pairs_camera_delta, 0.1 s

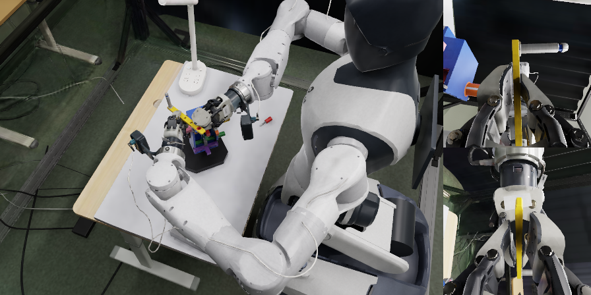R -66 -59 1065, -73 58 -36, -13 -64 -76, 17. L -125 -97 1106, 5 -78 63, -13 -63 -77, 7. Camera 1244, 0 -54 -84

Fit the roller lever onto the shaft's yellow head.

R: position x=-2 y=-2 z=+1 rotation rx=+0.0 ry=+0.2 rz=+0.4 grip=+2 | L: grip=-7
